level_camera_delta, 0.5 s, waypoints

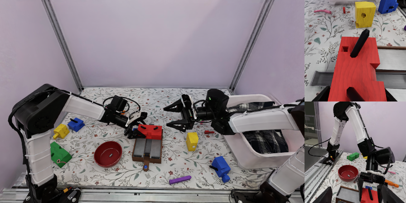R 60 412 398, -100 2 -8, -9 -15 99, 73. L -47 585 465, 85 53 -8, -7 -3 -100, 70. Camera 649, 0 64 77, 100 1 0

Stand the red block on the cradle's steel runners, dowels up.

R500500500500500500501 L504491500501502495499
